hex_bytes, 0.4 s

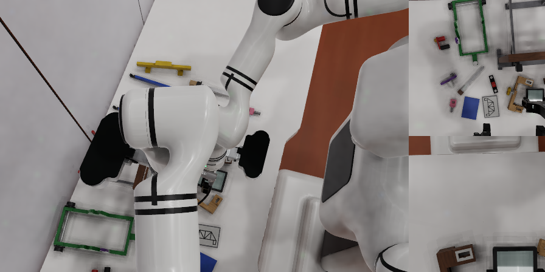R 14 922 262, -1 100 -1, -28 -1 -96, 53. L -39 667 155, 0 100 0, 30 0 95, 62. Camera 949, 0 93 37, 100 0 0

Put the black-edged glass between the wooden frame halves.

7FD8078787FF800808CD5800800800800800800000
